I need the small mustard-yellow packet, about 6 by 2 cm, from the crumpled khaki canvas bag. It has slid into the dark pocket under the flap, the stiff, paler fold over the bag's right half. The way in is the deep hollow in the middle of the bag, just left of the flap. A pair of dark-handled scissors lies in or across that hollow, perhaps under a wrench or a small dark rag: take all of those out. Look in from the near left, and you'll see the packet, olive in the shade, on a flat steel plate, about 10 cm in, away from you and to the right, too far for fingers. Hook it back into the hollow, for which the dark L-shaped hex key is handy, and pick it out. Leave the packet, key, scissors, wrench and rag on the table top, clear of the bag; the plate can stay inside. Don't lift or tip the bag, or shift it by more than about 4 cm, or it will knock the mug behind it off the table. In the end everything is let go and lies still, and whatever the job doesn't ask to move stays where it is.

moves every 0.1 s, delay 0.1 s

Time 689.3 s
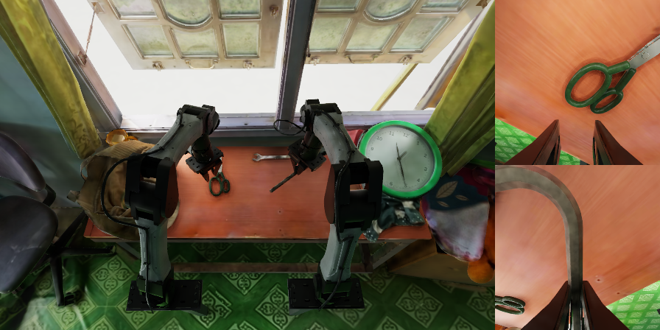C559 R535699360484598490563502422011 L466704359510598480571507570030

R465491511501515505490 L497474499503478495505
R462491512500517505490 L496474498503476495505
R456490512500519506490 L494472499503473495500
R454491512499520506490 L494470501504472495500
R454490511499520506490 L495471501504472495500
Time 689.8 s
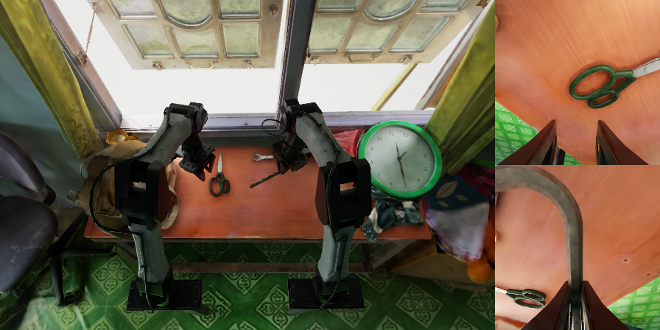C559 R520699361482598491550502414011 L463699358518597484549506587034

R453491512499520506490 L495472500503471494500
R453491511498521506490 L495472501504471494500
R453490510498521506490 L494472502504471494500
R454490510498521506490 L495472501503472495506
R458490510498519506490 L495473501503474495506
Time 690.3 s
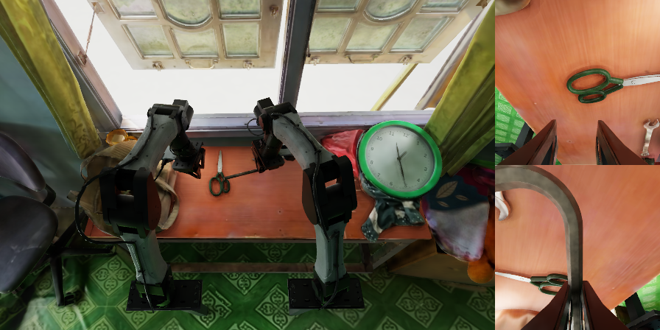C559 R503698362478597493533500406011 L460694358525596492517504598037

R467490509499516506490 L498477501503479496500
R472491509499514505490 L498478501504481496500
R475490509499513505490 L499479501504484496500
R475491508500511505490 L498480501504485496500
R478491507500509505490 L499480501504487496500
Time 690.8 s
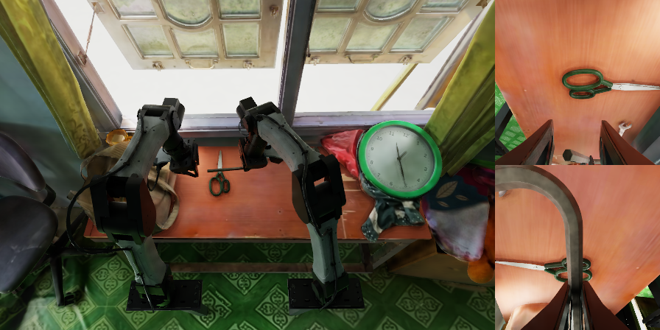C559 R493698363476597494519499402011 L458690358528596497496504600040

R480491507500508505490 L499482500503489497500
R483491508500507505490 L500482501504491497500
R489493506500505504490 L500483501504493497500
R494496505500503502490 L501484501504495497500
R497497504500502501490 L501485500504497498500
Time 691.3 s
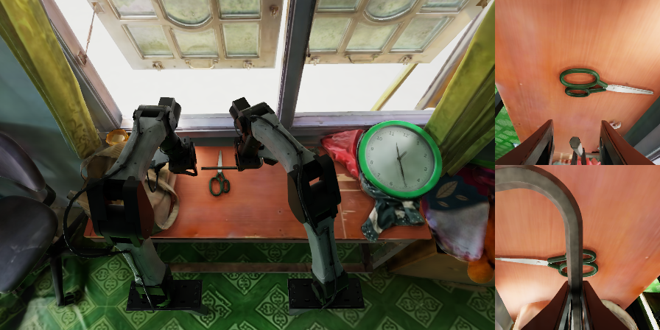C559 R490698364476597494515498401011 L457689358529596499487505599040

R498497504 L502485500505497498500
R497496505 L502485500505498498500
R497495504 L502485501505498498500
R497495504 L502485501504498498500
R497495504 L502485501504498498500
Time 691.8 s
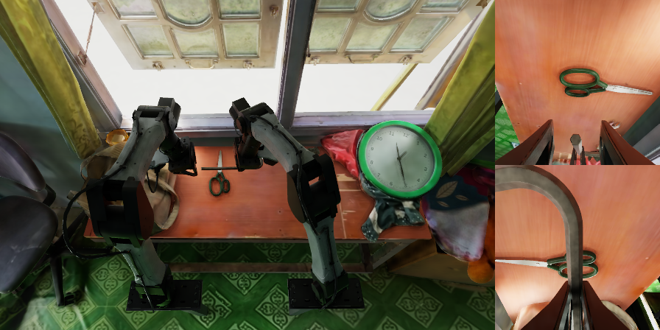C559 R490698364476597494515497401011 L457690358530596499487505599040

R496495504 L502485501505498498500
R496495504 L502485501505498498500
R497495504 L502485501504498498500
R496495504 L502485501504498498500
R496495504 L502485501505498498500
R497495504 L502485501505498498500
R497495504 L502485501504498498500
R496495504 L502485501504498498500
R496495504 L502485501504498498500
R496495504 L502484501505498498500
R496495504 L502485501505498498500
R496495504 L502486501504498498500
R497495504 L501488501503499498500
R497495504 L501489501503499499500
R497495504 L501489502503499499500
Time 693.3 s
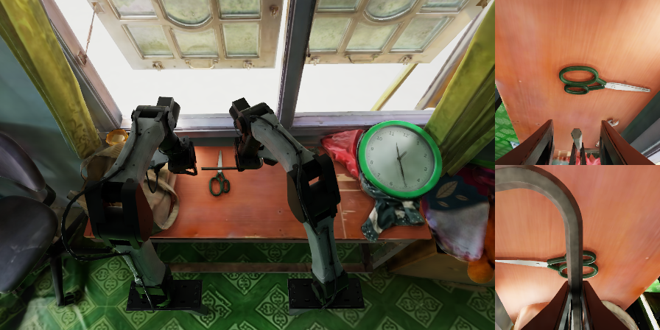C559 R490698364476597494514497401011 L457688358530595501486504599040

R497495504 L501490502503499499500
R497495504 L501490502504499499500
R497495504 L501489502504499499500
R498496504 L501490501503499499500
R498496503 L501490501503499499500
R498496503 L501490501503499499500
R498496503 L513495500503499497500
R498496503 L523501500503499496500
R498496503 L521502498502499497500
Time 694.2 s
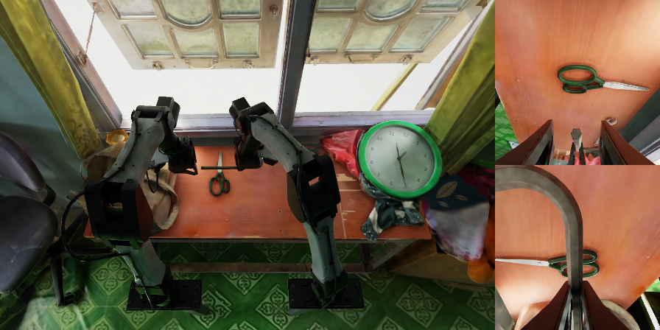C559 R490698364476597494514498401011 L458689359531595504485501599040

R498496503 L523506496
R498496503 L521508499500499498500
R498497502 L517506499
R499499501 L514507498498499499500
L513509499
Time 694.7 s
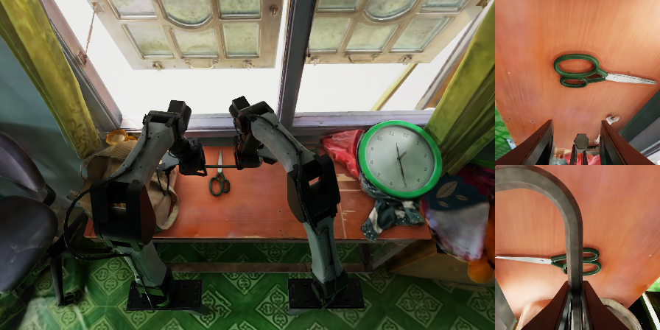C559 R490697365475597495513499401011 L465692359532595504484501599040

L513511500498500500500
L512513499497501500500
L509512499496501501500
L503508500498500501500
L498502502
